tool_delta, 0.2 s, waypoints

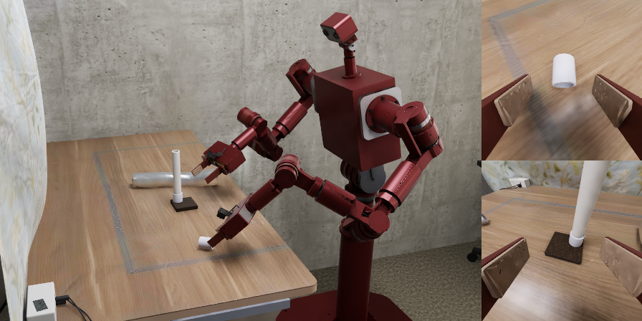R -131 712 1801, -71 47 -52, -59 0 81, 74. L -68 764 1459, -67 72 19, 27 0 96, 66. Base. Camera 809, 0 34 94, 100 0 0

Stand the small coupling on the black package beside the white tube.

R500500500500500500501 L502501507500500500499
